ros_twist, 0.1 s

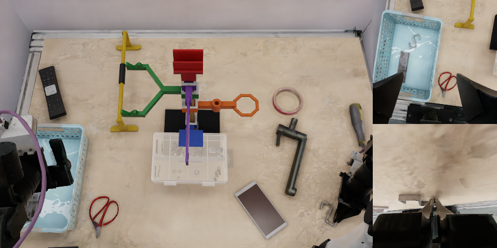R 139 -398 12, -32 15 -94, -44 -90 0, 3. L 213 324 257, 74 10 -67, 13 -99 -1, 88. Camera -7 1 983, 40 2 -92, 0 -100 -2

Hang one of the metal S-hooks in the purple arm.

right_twist: {linear: {x: 0.072, y: 0.009, z: 0.121}, angular: {x: -0.36, y: -0.43, z: -0.01}}
right_gripper: {position: 0.000}
left_twist: {linear: {x: 0.000, y: 0.000, z: 0.000}, angular: {x: 0.00, y: 0.00, z: 0.00}}
left_gripper: {position: 0.088}
